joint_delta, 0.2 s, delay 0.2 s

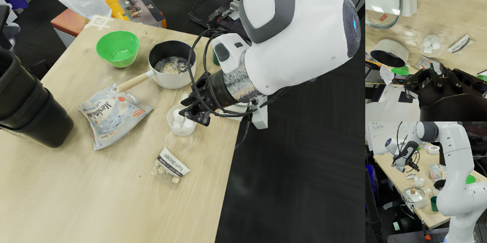R joints 12 35 13 -100 -55 122 116, 659 135 142, 26 -55 -80, 86 50 -6, 27. Camera 867 304 577, -35 -30 -88, -64 77 -1

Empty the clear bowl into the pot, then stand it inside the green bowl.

R544585465589468458580499
